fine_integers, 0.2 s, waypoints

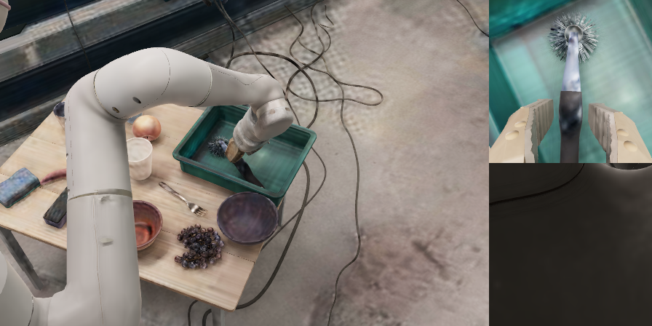R 705 -158 80, 21 31 -93, 83 -56 0, 79. Camera -187 -463 1133, 62 20 -76, 32 -95 1
70544,-15816,7970,-25790,-13717,-4983,7911

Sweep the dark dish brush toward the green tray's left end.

70693,-15685,5798,-25799,-13711,-4968,8023
